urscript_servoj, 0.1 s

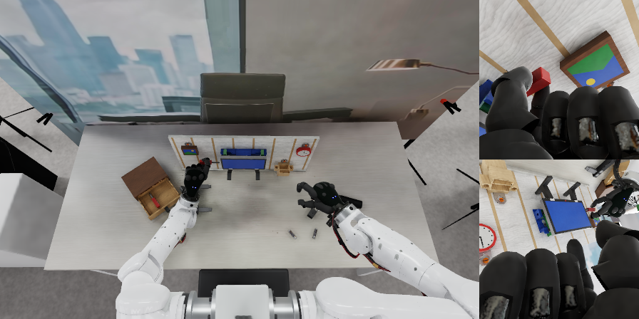R joints -52 7 10 -124 -8 -12 -35, 358 -206 279, 5 85 -52, -99 -2 -14, 23, tips -18 -132 192, -8 -160 191, -19 -118 105, -9 -115 98, 5 -116 88. L joints -111 67 140 -50 70 35 70, 558 147 160, 87 -38 -31, 32 -3 95, 12, tips -11 145 196, -9 160 188, -13 122 113, 1 121 103, 13 122 91. Camera 22 -5 1233, 45 1 -89, -2 -100 -2
servoj([-0.9120, 0.1196, 0.1720, -2.1620, -0.1476, -0.2163, -0.6026]) # right
rq_move(194) # right
set_thumb([-0.018, -0.132, 0.192]) # right
set_index([-0.008, -0.160, 0.191]) # right
set_middle([-0.019, -0.118, 0.105]) # right
set_ring([-0.009, -0.115, 0.098]) # right
set_little([0.005, -0.116, 0.088]) # right
servoj([-1.9375, 1.1622, 2.4398, -0.8644, 1.2229, 0.6081, 1.2220]) # left
rq_move(222) # left
set_thumb([-0.011, 0.145, 0.196]) # left
set_index([-0.009, 0.160, 0.188]) # left
set_middle([-0.013, 0.122, 0.113]) # left
set_ring([0.001, 0.121, 0.103]) # left
set_little([0.013, 0.122, 0.091]) # left

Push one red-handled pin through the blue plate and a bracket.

rq_move(190) # right
set_thumb([-0.017, -0.132, 0.192]) # right
servoj([-1.9652, 1.1888, 2.4374, -0.8150, 1.2192, 0.5962, 1.2331]) # left
rq_move(255) # left
set_little([0.013, 0.122, 0.090]) # left
